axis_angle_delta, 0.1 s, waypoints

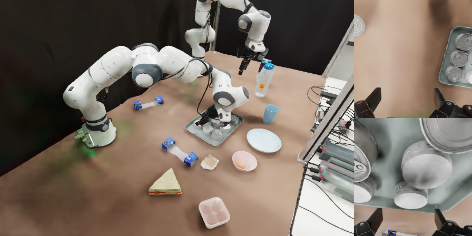R 392 -96 49, -65 -11 -76, 16 -99 0, 85. L 479 274 255, -12 0 -99, 5 -100 0, 87. Camera 807 -897 801, -46 62 -64, 81 59 0

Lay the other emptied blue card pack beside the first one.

right position: -8.7 0.9 1.4; rotation: 0.15 -0.64 0.76 14.2; gripper: 8.7
left position: 0.0 0.0 0.0; rotation: -0.10 0.43 0.90 0.6; gripper: 8.8
